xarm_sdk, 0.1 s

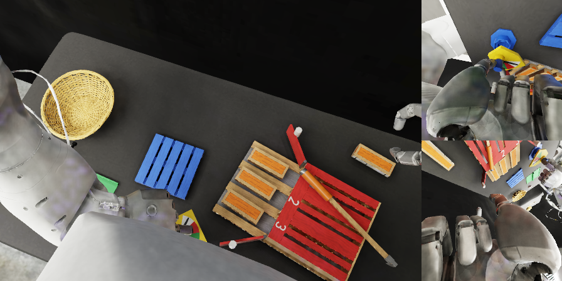R 517 -247 273, 1 35 -94, -100 0 -1, 36, tips -46 -74 196, -44 -119 194, -21 -78 98, -2 -81 93, 17 -87 81. L 237 90 94, -10 -20 -98, 75 -66 5, 17, tips -42 87 192, -42 113 192, -19 78 100, 0 81 94, 19 84 83. Camera 197 -11 842, 34 12 -93, 34 -94 0
right.set_servo_cartesian([516.5, -247.1, 272.7, -179.5, 20.5, -89.6])
right.set_gripper_position(323)
right.move_thumb(-45.9, -74.2, 195.7)
right.move_index(-43.5, -119.2, 194.5)
right.move_middle(-21.2, -78.4, 97.9)
right.move_ring(-2.4, -81.2, 92.6)
right.move_little(17.0, -86.9, 81.4)
left.set_servo_cartesian([237.0, 89.8, 93.8, 177.0, 12.5, 48.4])
left.set_gripper_position(152)
left.move_thumb(-41.7, 86.6, 192.0)
left.move_index(-41.7, 112.8, 192.1)
left.move_middle(-18.8, 78.3, 100.3)
left.move_ring(-0.3, 81.5, 93.9)
left.move_little(19.3, 84.1, 82.7)

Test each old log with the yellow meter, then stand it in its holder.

right.set_servo_cartesian([516.6, -247.1, 272.8, -179.5, 20.4, -89.6])
right.set_gripper_position(338)
right.move_thumb(-45.8, -74.6, 195.6)
right.move_index(-43.4, -119.0, 194.4)
left.set_servo_cartesian([237.2, 88.8, 89.4, 176.9, 12.5, 48.3])
left.set_gripper_position(0)
left.move_thumb(-41.9, 86.3, 192.2)
left.move_index(-41.6, 112.6, 192.0)
